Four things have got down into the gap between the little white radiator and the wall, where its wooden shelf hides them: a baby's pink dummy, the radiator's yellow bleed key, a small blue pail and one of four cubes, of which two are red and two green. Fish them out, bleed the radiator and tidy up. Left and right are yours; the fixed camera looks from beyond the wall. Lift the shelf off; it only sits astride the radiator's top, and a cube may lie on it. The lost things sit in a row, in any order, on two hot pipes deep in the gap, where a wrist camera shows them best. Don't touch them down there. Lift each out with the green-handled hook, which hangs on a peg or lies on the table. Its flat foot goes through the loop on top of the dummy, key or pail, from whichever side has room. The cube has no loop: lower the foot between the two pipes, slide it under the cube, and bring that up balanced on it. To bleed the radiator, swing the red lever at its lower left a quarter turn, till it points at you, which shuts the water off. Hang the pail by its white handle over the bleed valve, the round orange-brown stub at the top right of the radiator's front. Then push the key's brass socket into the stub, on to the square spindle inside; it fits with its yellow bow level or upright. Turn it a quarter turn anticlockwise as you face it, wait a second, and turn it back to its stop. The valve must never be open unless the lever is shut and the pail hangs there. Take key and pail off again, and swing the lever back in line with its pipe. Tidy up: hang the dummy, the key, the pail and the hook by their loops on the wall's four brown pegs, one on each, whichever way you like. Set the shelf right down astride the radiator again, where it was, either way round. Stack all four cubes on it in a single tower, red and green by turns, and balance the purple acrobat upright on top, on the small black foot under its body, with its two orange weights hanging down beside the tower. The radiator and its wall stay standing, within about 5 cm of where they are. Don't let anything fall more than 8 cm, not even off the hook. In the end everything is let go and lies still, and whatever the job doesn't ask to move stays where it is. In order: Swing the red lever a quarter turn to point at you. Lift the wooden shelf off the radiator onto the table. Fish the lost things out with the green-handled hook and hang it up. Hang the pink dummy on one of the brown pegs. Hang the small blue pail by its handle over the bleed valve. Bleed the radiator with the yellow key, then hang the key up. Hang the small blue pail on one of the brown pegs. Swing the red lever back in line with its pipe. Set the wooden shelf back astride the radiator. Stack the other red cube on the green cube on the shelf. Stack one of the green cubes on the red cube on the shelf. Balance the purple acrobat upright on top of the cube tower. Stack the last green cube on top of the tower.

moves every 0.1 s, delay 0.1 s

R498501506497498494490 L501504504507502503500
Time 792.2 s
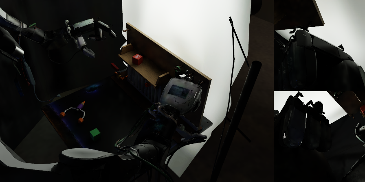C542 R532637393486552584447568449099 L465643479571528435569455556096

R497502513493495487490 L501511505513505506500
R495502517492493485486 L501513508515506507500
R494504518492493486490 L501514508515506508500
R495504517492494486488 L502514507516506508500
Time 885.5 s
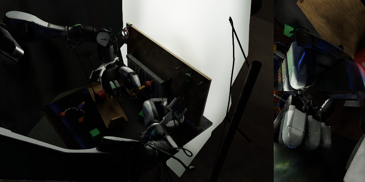C542 R535674412561566544558501418043 L498664432587517453478597494031

hold
hold
hold
hold
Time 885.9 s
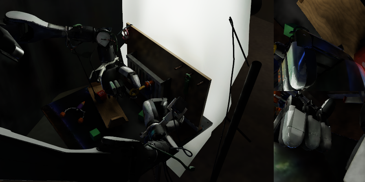C542 R535674412561566544558501418043 L498664432587517453478597494031

hold
hold
hold
hold
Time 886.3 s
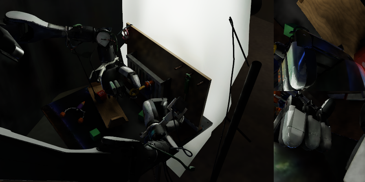C542 R535674412561566544558501418043 L498664432587517453478597494031

hold
hold
hold
hold
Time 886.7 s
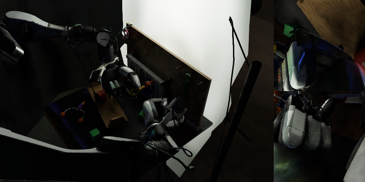C542 R535674412561566544558501418043 L498664432587517453478597494031

hold
hold
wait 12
L502497500
L504495501500501499490
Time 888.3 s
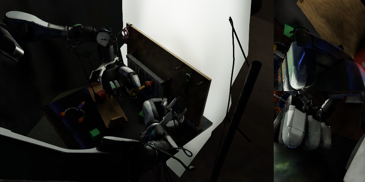C542 R535674412561566544558501418043 L498664432587517453478597494031

L504495502
L504495503
L503497501
L502498500
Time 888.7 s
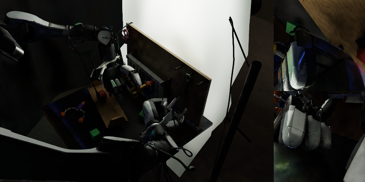C542 R535674412561566544558501418043 L499662433587517453478597495031

hold
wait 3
L501500501
L501501502
L502501502
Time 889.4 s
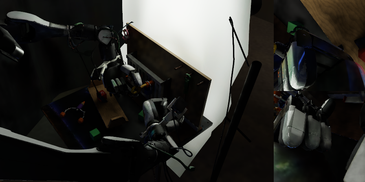C542 R535674412561566544558501418043 L500662433586516453479598494031

L503501502
L504501502
L504500502
L504500502
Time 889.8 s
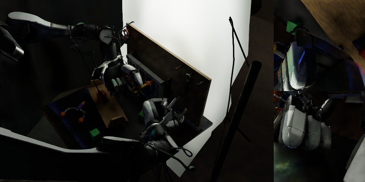C542 R535674412561566544558501418043 L500662434586517452478597494031

L504500502
L503500502
L502499501
hold
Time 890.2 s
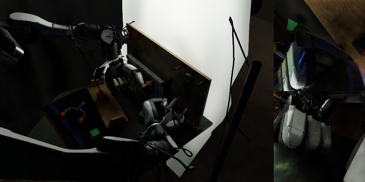C542 R535674412561566544558501418043 L501663435586517452478597494031

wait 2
L502499501
L503499501
L504499502500500499490
L504499502
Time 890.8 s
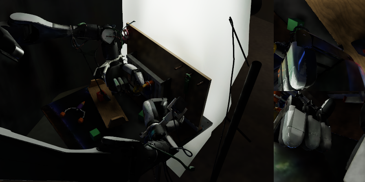C542 R535674412561566544558501418043 L502663435586517452478597495031

L503501503497492497490
L501502504494484495490
L498502503493483494490
L497500506494483494490
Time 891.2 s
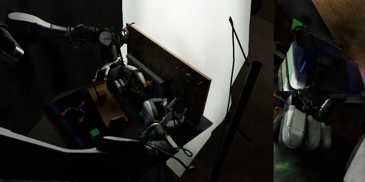C542 R535674412561566544558501418043 L503663435592512462482597487031

L497500506493482495490
L497500506493482496490
L497501506493482497490
L498501505492482498490
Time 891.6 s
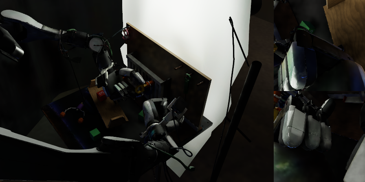C542 R535674412561566544558501418043 L503662434599504484492596474031

L498501505491482498490
L498501505491482499490
L498501505489483499490
L498502504488484498490
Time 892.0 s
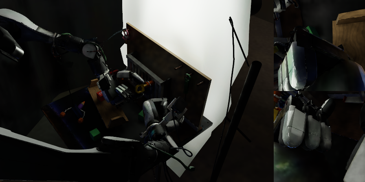C542 R535674412561566544558501418043 L503662434600502509502591459031

L498502504488485498490
L498502504487486499490
L499503504487487499490
L499503504486488498490
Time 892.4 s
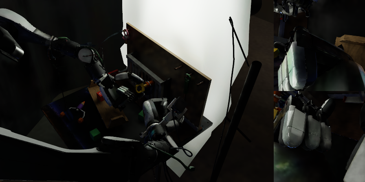C542 R535674412561566544558501418043 L503662434597502524511584447031

L498503504486490498490
L498503505485491498490
L499504504485492498490
L500505503485493497490
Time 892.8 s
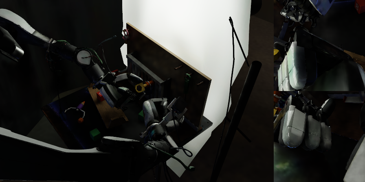C542 R535674412561566544558501418043 L503662435594504534521572434031

L499505503484494497490
L499505502484494498490
L499505502484495497490
L499505502483496497490
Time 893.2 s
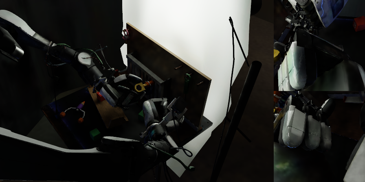C542 R535674412561566544558501418043 L503661435592505538529556422031

L499506502483496497490
L500506501483497496490
L500506501482497496490
L500506501482498496490
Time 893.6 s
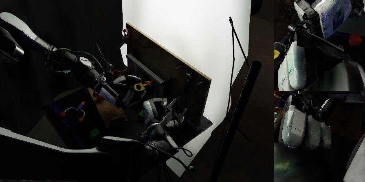C542 R535674412561566544558501418043 L503661435591506540535536413031

L500506500481498496490
L501506500481498495490
L501506499481499495490
L501506499481499495490
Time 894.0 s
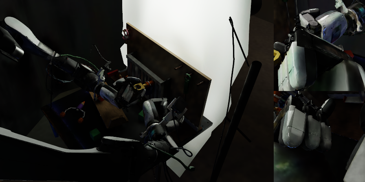C542 R535674412561566544558501418043 L502661436592508540539511408030

L501506499488499498490
L501506499495499501490
L501506499
L501506499
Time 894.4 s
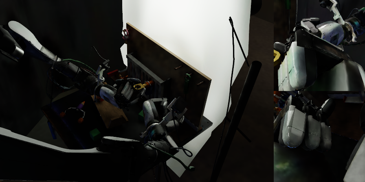C542 R535674412561566544558501418043 L502661436592509539539497408030

L501506499
L501506499
L501505499
L500505499
L501505499
L501506499
L501505500
L501505499
L501505499
L501505499
L501505499
L501505499
L501505499
L501504499
L501504499
L501503500506500504490
L501501502513500507490
L502500505517499508490
L502500504518499507490
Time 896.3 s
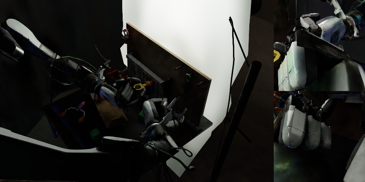C542 R535674412561566544558501418043 L502662436592509539538508408030

L502500503517499507490
L502499503516499507490
L502498503516500506490
L502498503517500505490
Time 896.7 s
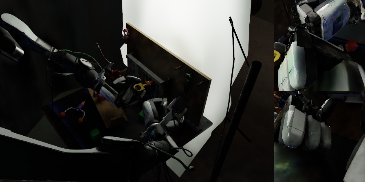C542 R535674412561566544558501418043 L502662436591509540535532412030

L502498503517500505490
L502498503517501505490
L502497503517502504490
L502497503517502503490
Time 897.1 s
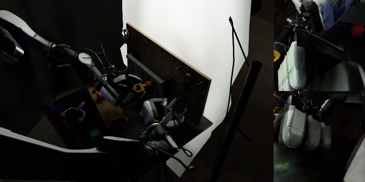C542 R535674412561566544558501418043 L502662436591509540529552420030

L501498502517504503490
L501498502517505503490
L502498500516507502490
L503498498516508502490
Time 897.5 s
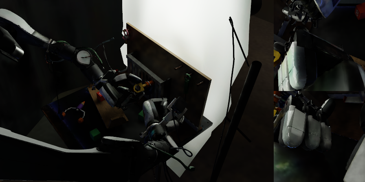C542 R535674412561566544558501418043 L502663436593507537522569431030

L503499499516509502490
L503499500516510501490
L503499500515511501490
L502499500515512501490
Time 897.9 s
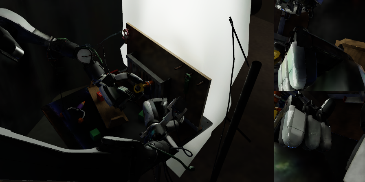C542 R535674412561566544558501418043 L502663436597504526511583446030

L502499500515514500490
L502499500514515500490
L502499500512515501490
L502499500511515501490
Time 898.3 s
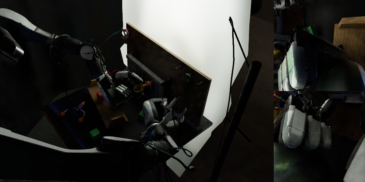C542 R535674412561566544558501418043 L502663436599502510502591459031

L502500500511516501490
L502500500510517501490
L502500500509517502490
L502500500509516503490
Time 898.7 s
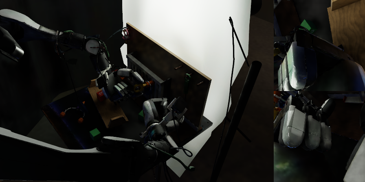C542 R535674412561566544558501418043 L502663436599503488494596472031

L502500499509515505490
L501500499509515506490
L501500499510516507490
L502500499510515508490
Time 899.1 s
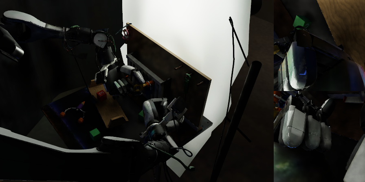C542 R535674412561566544558501418043 L502662436594511468484598487030

L502500498510515508490
L501501498510515508490
L500502499505511506490
L499504498501508504490
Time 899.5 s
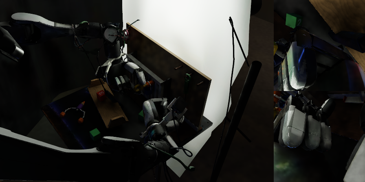C542 R535674412561566544558501418043 L503662436585524452474597502030

L498504499499506502490
L499503499499504502490
L499502499
L499502499
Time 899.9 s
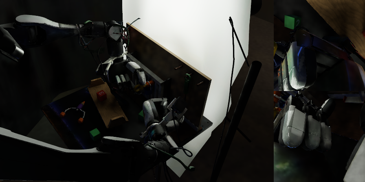C542 R535674412561566544558501418043 L503662436581525446473596503030

L499502499
L499502499
L499501499
L499502499
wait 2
L494501498
L489501497501500500490
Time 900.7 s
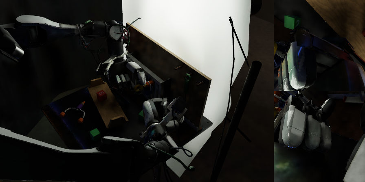C542 R535674412561566544558501418043 L503662436581525446472596503030

L484498494
L480495492500501500490
L474490492496500501490
L474485496493497501490
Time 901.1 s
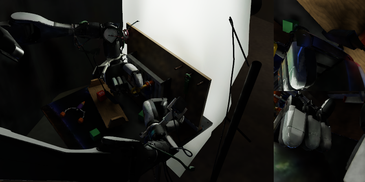C542 R535674412561566544558501418043 L499662432581526447473596505030

L482486506488492503490
L490489515486488504490
L496490517484486504490
L498489514484487503490
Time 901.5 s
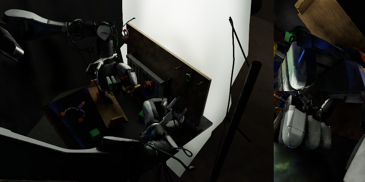C542 R535674412561566544558501418043 L495658430585521452469594487030

L498489513484487503490
L498489512483487503490
L498488512483487503490
L498488512484487503490
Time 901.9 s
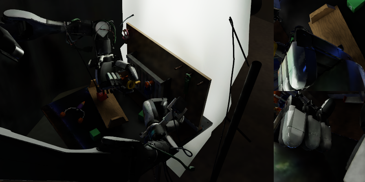C542 R535674412561566544558501418043 L496655432592516463469586461030

L499488512484487502490
L499487511484487502490
L498487511484487502490
L498487511484488502490
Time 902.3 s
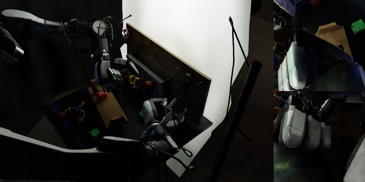C542 R535674412561566544558501418043 L496651435596514476474574438030

L498487512483487502490
L498487512484487502490
L498487512484487502490
L498487511484487502490
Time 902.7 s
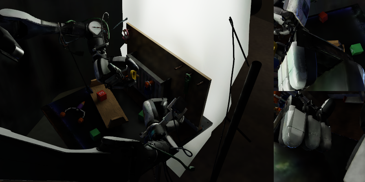C542 R535674412561566544558501418043 L497647437598516491484554417030

L498486512484487502490
L498486512484487502490
R488492502 L498487511486488501490
R476483505 L498488511487489501490
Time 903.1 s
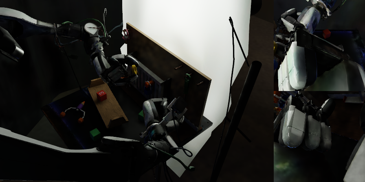C542 R534674412561566543557500418043 L498644439598520503495536407030

R472481506501499499500 L497490510490491501490
R471481507 L497489510490491501490
R470484506 L498488509489491501490
R472487506500499500500 L498489509490492500490
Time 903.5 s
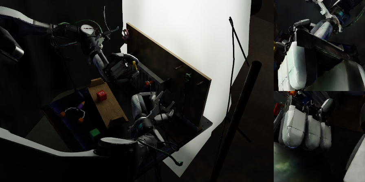C542 R524668415562565544558500419043 L498642440596525511506521402030

R471491513 L498489509490491500490
R471495518501499499500 L498490510489490501490
R470497520501498500500 L498489509489491501490
R470505526501497501500 L498489509489491501490
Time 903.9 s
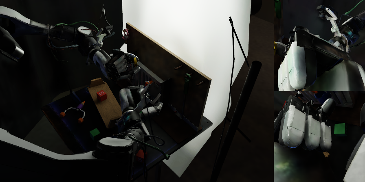C542 R514664420563563546559499419043 L498639442594530518517507402030

R475509531 L498488510489490501490
R480511529501499501500 L498489509490491501490
R486512528501498500500 L498487509490491501490
R492513527 L498486509490491500490
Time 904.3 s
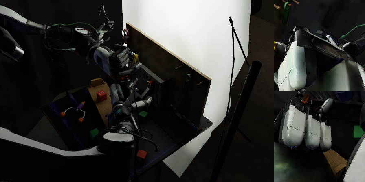C542 R506667430562562548561500421043 L499637443590536524528493404030

R497509521 L498487508492493499490
R502504516 L498490507495496499490
R507501513 L498493507498497499490
R511500511 L498493507499497499490
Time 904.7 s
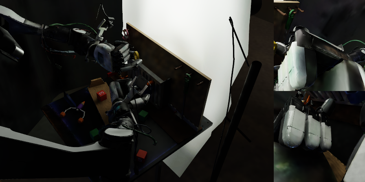C542 R506670437561562549562501421043 L499635444588540526535485407030

R508499506 L498493506
R506499505 L498494505
R505499505 L498494505
R506499506 L498495505
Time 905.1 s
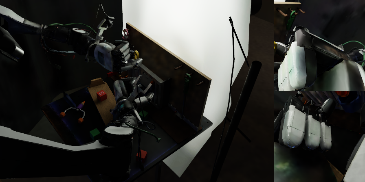C542 R509670439562562548561500421043 L499634444587540527536484408030

R507499506 L499496505
R506500506 L499497503
R505500505 L500498501
R503499504501499500460
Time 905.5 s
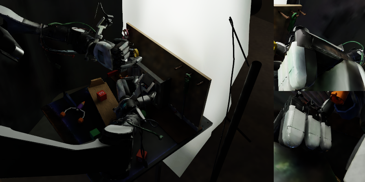C542 R511671440562562548561500421043 L499633445587540528537484409030

R501499502501500500460
R500498501501500500470
R499499501500500500474
R500499501500500500474
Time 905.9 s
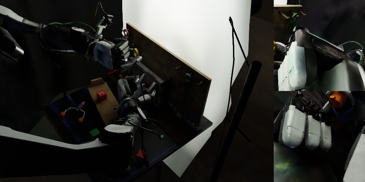C542 R512670441562562549562501421030 L499633446587540528537484409030

R500499500500500500474
hold
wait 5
R502497499501502499490
R503493498501504499490
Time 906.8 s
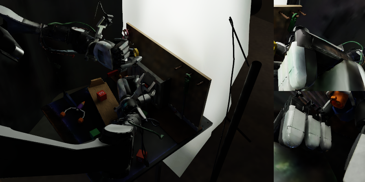C542 R512670441562561549561501421030 L499633446587540528537484409030

R497497493500503501490
R490501489
R484500484499499501490
R479498482498497502490
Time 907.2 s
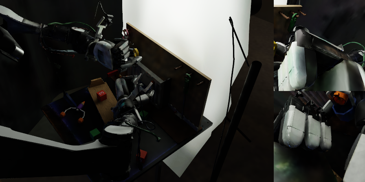C542 R510669439564561548559501419030 L499633446587540528537484409030

R491490474499497501490
R505483468501497499490
R514481467
R521481466500498498490
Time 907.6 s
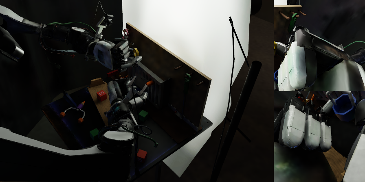C542 R505665431560561551564502423030 L499633446587540528537484409030

R521480467500496499490
R522478468500495497490
R526478469500496497490
R529477472501496498490
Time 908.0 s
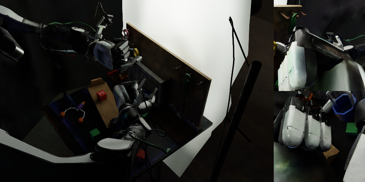C542 R510658419556562554568502427030 L499633446587540528537484409030

R531476473502496498490
R523483482501499497490
R524485484500498498490 L510502489
R525484483500496499490 L521503479
